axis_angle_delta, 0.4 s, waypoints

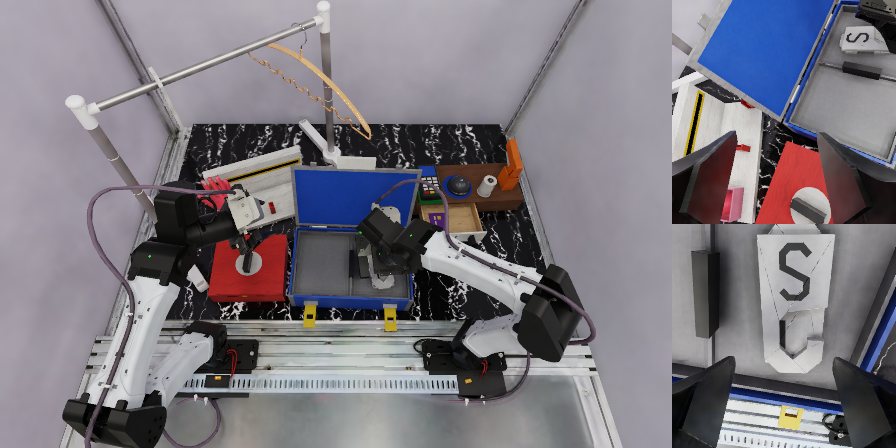R 185 -102 107, 36 9 -93, 14 -99 -4, 81. L 230 165 280, 49 -81 -33, -86 -38 -34, 65. Camera -171 12 947, 50 0 -86, 0 -100 0

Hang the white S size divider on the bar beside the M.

right position: -0.2 -0.5 -2.6; rotation: -0.78 0.63 -0.02 2.8; gripper: 8.2
left position: 0.0 0.0 -0.1; rotation: 0.45 0.70 0.56 0.5
